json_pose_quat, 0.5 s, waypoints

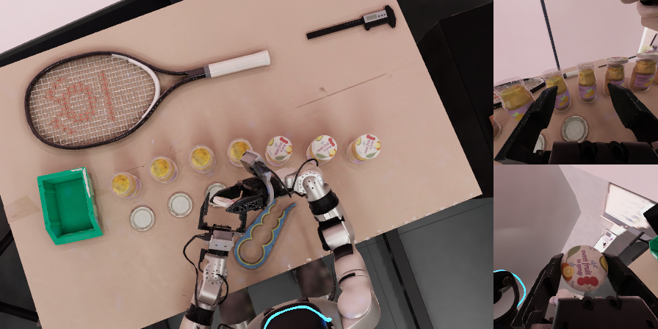R 296 54 290, -3 87 49, 48 44 -76, 58. L 311 50 122, 89 -45 12, -43 -89 -12, 74. Camera 250 20 1392, 10 -3 -99, -32 -95 0
{"right": {"position": [0.296, 0.054, 0.290], "rotation": [0.838, -0.486, -0.136, -0.206], "gripper": 0.058}, "left": {"position": [0.311, 0.050, 0.122], "rotation": [0.128, 0.634, -0.193, 0.738], "gripper": 0.074}}

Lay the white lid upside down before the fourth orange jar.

{"right": {"position": [0.299, 0.086, 0.290], "rotation": [0.918, -0.390, -0.049, -0.054], "gripper": 0.044}, "left": {"position": [0.270, 0.122, 0.219], "rotation": [0.080, 0.460, -0.285, 0.837], "gripper": 0.071}}
